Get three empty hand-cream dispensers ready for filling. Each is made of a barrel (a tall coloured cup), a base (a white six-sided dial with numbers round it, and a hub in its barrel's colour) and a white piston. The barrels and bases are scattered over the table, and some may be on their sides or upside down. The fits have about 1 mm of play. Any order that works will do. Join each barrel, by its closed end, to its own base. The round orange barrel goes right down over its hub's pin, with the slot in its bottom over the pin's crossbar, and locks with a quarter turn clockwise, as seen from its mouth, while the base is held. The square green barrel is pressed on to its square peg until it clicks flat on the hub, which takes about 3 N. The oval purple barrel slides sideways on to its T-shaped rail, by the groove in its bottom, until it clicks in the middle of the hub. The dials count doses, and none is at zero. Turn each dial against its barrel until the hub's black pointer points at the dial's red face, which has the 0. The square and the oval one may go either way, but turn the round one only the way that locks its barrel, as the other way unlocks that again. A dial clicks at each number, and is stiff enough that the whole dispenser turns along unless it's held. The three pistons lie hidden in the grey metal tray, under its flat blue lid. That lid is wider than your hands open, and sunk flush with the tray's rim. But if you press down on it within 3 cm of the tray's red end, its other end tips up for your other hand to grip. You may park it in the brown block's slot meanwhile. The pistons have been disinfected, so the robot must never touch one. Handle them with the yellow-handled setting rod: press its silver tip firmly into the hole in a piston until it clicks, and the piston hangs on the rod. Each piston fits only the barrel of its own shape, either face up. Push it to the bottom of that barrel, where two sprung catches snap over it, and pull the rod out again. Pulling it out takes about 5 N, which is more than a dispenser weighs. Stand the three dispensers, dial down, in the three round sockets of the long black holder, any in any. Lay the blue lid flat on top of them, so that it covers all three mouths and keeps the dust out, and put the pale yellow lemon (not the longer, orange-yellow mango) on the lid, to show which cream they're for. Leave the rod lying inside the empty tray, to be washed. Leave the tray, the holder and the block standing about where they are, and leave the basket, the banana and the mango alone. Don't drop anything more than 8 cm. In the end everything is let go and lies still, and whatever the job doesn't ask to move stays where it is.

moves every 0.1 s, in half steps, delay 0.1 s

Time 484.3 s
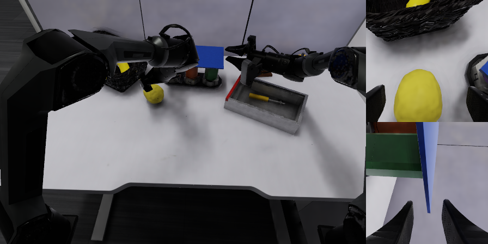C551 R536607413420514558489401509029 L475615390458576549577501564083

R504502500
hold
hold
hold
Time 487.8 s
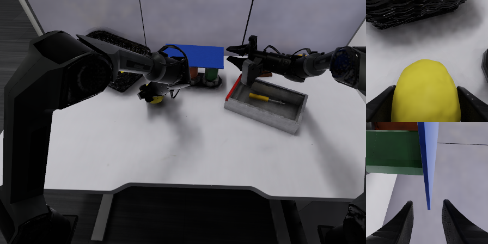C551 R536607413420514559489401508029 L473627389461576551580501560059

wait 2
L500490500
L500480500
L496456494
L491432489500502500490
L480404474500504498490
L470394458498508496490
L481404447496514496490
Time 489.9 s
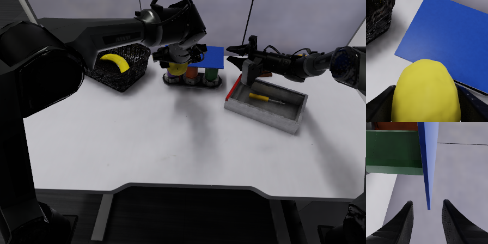C551 R536607413420514559489401508029 L496597391487579559598500521059

L541480555500522500490
L548476564502528500490
L536482547502522500490
L530486542502520500490
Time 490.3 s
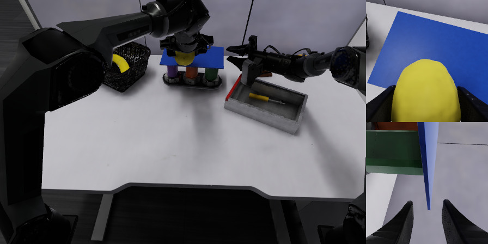C551 R536607413420514559489401508029 L501596400493579561599500511059

L528488542504520500490
L528488542504520500490
L527488536504520500490
L522488524504514498490
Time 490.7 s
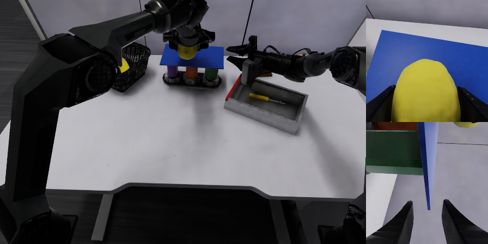C551 R536607413420514559489401508029 L503595407497579561600502501059

L520490520506512496490
L520494518506510496490
L522496520506510496490
L520496518506510496490
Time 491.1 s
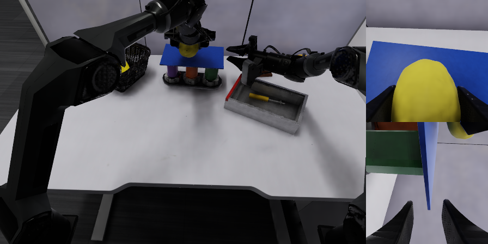C551 R536607413420514559489401508029 L505596410500578563600503496059

L517492515504508496490
L517494509504506496490
L515498507504506496490
L512498505503504494490
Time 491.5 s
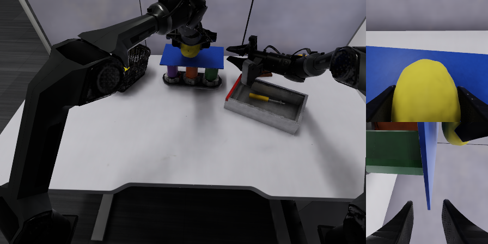C551 R536607413420514559489401508029 L506597411502578563600503493059

L510498503502504496490
L508496501
L508494499
L508494499
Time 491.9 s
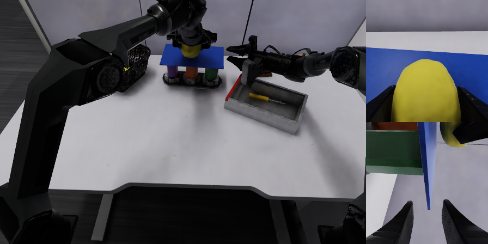C551 R536607413420514559489401508029 L507598412503577563600503492059

L508494499
L508494499
L506494499
L504494502
L502494502
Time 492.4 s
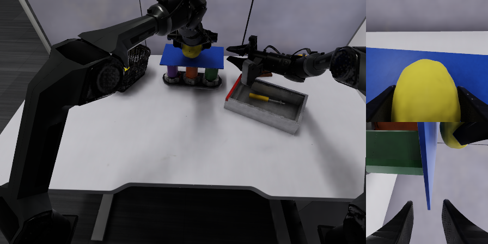C551 R536607413420514559489401508029 L507598412504577563600501492059

L502494502
L500494502
hold
hold
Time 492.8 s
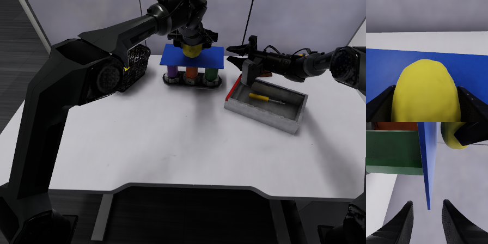C551 R536607413420514559489401509029 L508598412505577563600501491059

hold
L500502500
L500508500
L500512500
L500518500
L498524498
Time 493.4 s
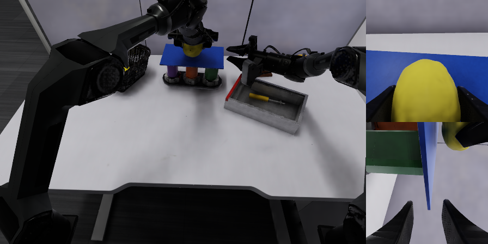C551 R536607413420514559489401509029 L508597412505577564600501490059

L496524498
L496522498
L496520500
L494524499
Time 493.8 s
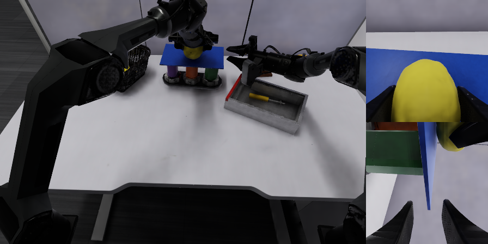C551 R536607413420514559489401509029 L509599412506576564600500490059

L492526499
L500500500500500500490
hold
hold
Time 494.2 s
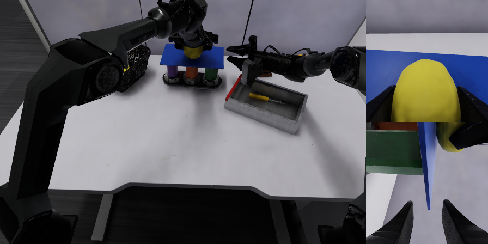C551 R536607413420514559489401509029 L509599413507576565600499490059

L498506498
L496506498
L498506498
R514494497500504500500 L498506498498500502526
R528488494498506500500 L498504500500500500526
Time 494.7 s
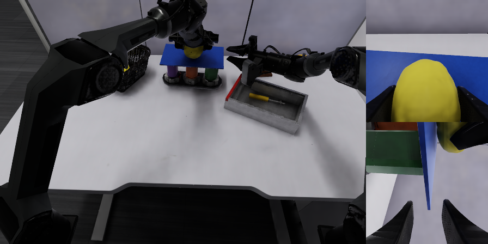C551 R536607413420514559489401509029 L509599412507576565600499490061

R551476486498510500500 L498504500500500500521
R571462482498514500500
R571456482500514500500
R570448478502514500500
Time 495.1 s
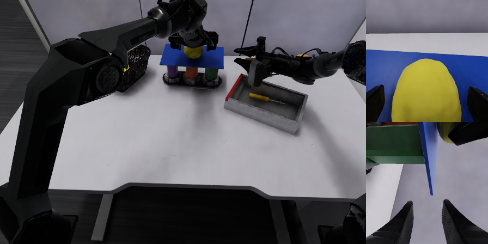C551 R544606410424517563490402514029 L509599412507576565600500490084

R568446470502514500500
R562452471502514500500
R550458474504512500500 L502490498
R542464478504508500500 L504484496
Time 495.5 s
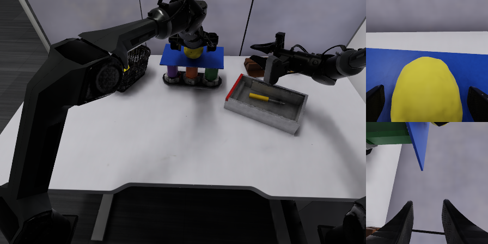C551 R554600405430518569492402517029 L509600412507576564600500490084

R527470488506504497500 L501466494
R516474497506502497500 L497448492
R504478500506500497500 L495432486
R502482500506500499500 L494428480
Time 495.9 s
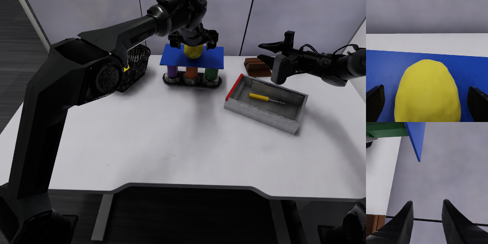C551 R559598403432519571492402518029 L508597412506576564600500491084

R502484502506498499500 L494434480
R500482502506498499500 L496446478
R502482502506498499500 L498456476
R500484502506498499500 L500464478
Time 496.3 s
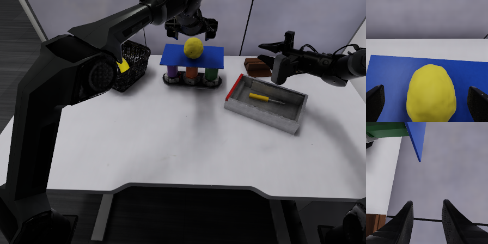C551 R559598403432519571492402518029 L506587410506576565600500491084

R500488502 L500470480498502500500
R498490502 L500476480
R498492502 L498478480
R500496500 L498474480
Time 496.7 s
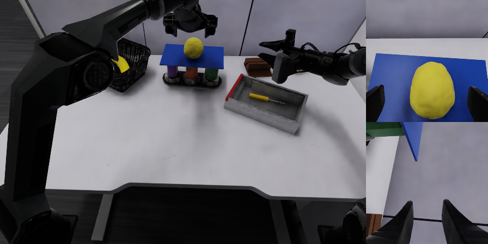C551 R559596403432518571492402517029 L506585408506577564600500491084

L498474480
L500484482
L503492486
L503496488
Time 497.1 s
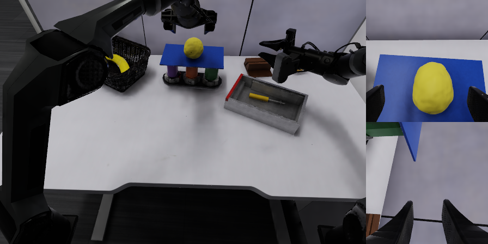C551 R559596403432517571492402516029 L505581407506576565600500491084

L503498490
L503496490
L503496490
L503496492
L503496494
